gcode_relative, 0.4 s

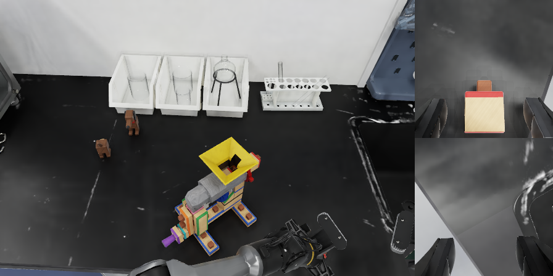R 256 -423 106, 22 -9 -97, 90 -36 24, 46. L 266 -228 32, 26 -54 -80, -91 -42 -1, 61. Camera -1 24 766, 65 3 -76, 5 -100 0

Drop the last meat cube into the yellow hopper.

T1 G91 G1 X-0.1 Y0.0 Z0.2 A0.0 B0.0 C0.0 S44.7
T2 G91 G1 X-0.5 Y0.2 Z-0.3 A0.1 B0.2 C0.0 S1.4
